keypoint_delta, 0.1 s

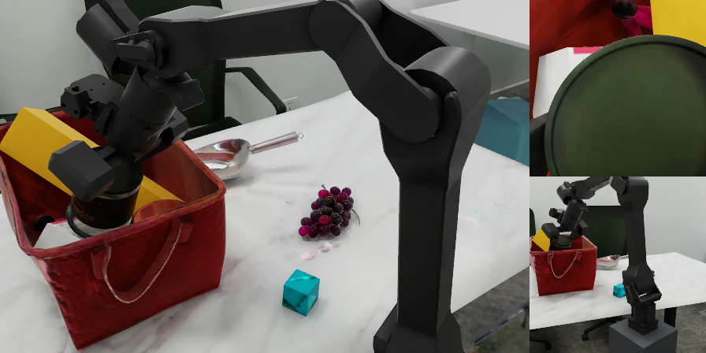R -202 339 535, -52 82 26, 46 0 89, 78. Camera 519, 0 53 85, 100 0 0

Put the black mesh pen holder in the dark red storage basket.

R499504500520501537482500464
